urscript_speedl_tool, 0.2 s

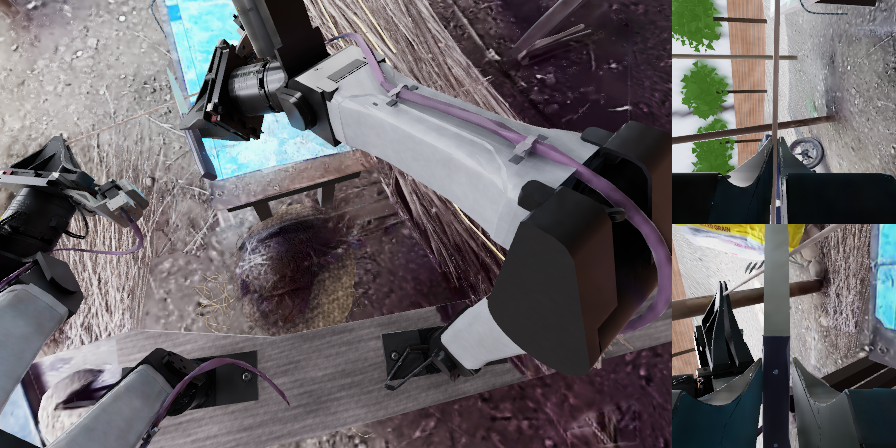R -172 383 267, -83 50 23, 53 84 8, 21. L -361 408 242, 13 15 98, 10 98 -17, 3. Camera 532, 6 95 31, 100 -6 0

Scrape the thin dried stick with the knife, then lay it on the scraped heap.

speedl(in_tool([0.090, 0.078, -0.082, 0.00, -0.02, 0.00]), a=5) # right
rq_move(255) # right
speedl(in_tool([-0.001, -0.002, 0.000, 0.00, 0.00, 0.00]), a=5) # left
rq_move(255) # left
